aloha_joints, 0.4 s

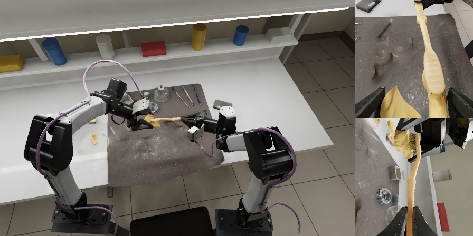R joints 15 106 40 53 -56 -85, 359 -67 171, 31 94 -12, 28 3 96, 5. L joints -16 106 74 -35 51 55, 352 74 164, 3 -81 -58, -99 -10 9, 62. Camera -120 -38 924, 54 0 -84, 3 -100 2
[-0.273, 1.845, 1.293, -0.612, 0.887, 0.953, 0.69, 0.267, 1.842, 0.696, 0.933, -0.977, -1.491, 0.06]

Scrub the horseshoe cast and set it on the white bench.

[-0.274, 1.844, 1.307, -0.621, 0.904, 0.683, 0.24, 0.254, 1.818, 0.686, 0.902, -0.973, -1.513, 0.00]
